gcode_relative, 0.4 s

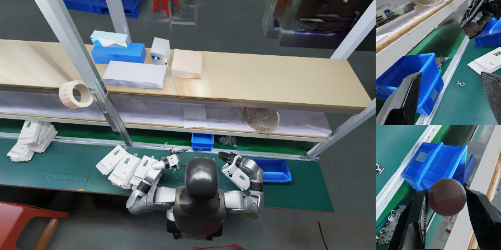R 266 -121 177, 52 70 -49, 23 44 87, 35. L 237 57 206, 44 -89 -11, -87 -39 -31, 58. Camera -176 48 1125, 55 2 -83, 6 -100 2

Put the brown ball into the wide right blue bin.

T1 G91 G1 X-4.3 Y-46.1 Z-7.1 A-9.3 B4.7 C-0.7 S29.1
T2 G91 G1 X-11.4 Y6.0 Z0.4 A4.7 B-9.8 C1.6 S58.4
